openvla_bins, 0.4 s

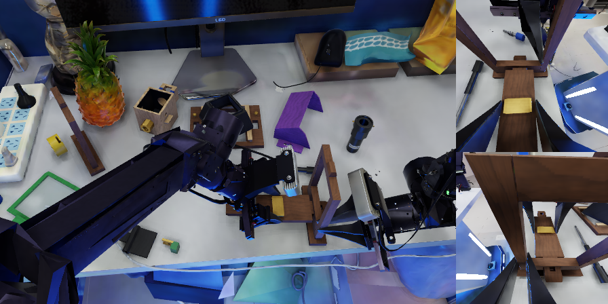R 164 125 602, -92 23 31, 1 -80 60, 12. L 86 96 640, 72 42 55, -1 80 -60, 52. Camera 607, 0 -61 -80

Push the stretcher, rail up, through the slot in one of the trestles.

128 128 128 129 128 128 0 130 128 128 128 129 128 32
